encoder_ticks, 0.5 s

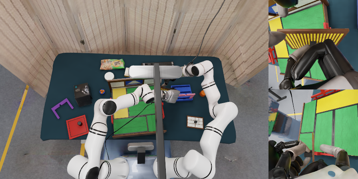R joints 64 -74 83 -53 87 77 -150, 465 -149 274, -54 49 -68, 83 16 -54, 29, tips 14 94 121, 4 122 150, -8 77 94, -25 82 77, -43 75 77. L joints -112 -88 -28 -57 56 -26 68, 416 -169 217, 23 39 -89, -9 -90 -42, 13, tips 17 97 112, 44 110 139, 34 76 79, 51 74 70, 61 80 51. Camera 15 45 1238, 40 -2 -92, -3 -100 1
2778,1205,2988,1441,3032,2920,339,29,14,94,121,4,122,150,-8,77,94,-25,82,77,-43,75,77,771,1049,1729,1399,2681,1754,2818,13,17,97,112,44,110,139,34,76,79,51,74,70,61,80,51

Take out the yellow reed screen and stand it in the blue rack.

2793,1199,2989,1469,3038,2928,325,27,14,93,122,4,122,151,-8,77,94,-25,82,77,-43,75,77,771,1047,1724,1403,2680,1753,2821,0,17,97,112,44,110,139,34,76,79,51,74,70,61,80,51
